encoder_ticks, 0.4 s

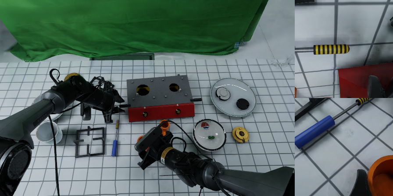R joints 51 110 -42 2 -26 -4, 274 31 27, 49 55 -68, 74 -67 0, 48. L joints -11 114 -73 -38 43 -78, 404 121 49, 19 -49 -85, 98 10 16, 33. Camera 89 18 676, 49 1 -87, 1 -100 0
2632,3294,1572,2073,1753,2005,48,1923,3343,1213,1613,2535,1158,33

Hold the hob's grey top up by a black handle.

2632,3293,1572,2070,1755,2005,4,1916,3350,1212,1608,2521,1163,34
